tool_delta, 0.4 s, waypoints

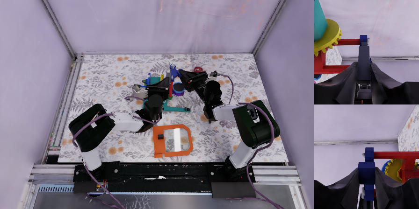R 109 739 613, -44 -2 90, -4 100 0, 24. L 30 739 569, 6 1 100, 2 -100 1, 18. Camera 965, -1 86 51, 100 1 0

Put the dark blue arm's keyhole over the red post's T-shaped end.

R499501500500499501476 L500501516500499500482
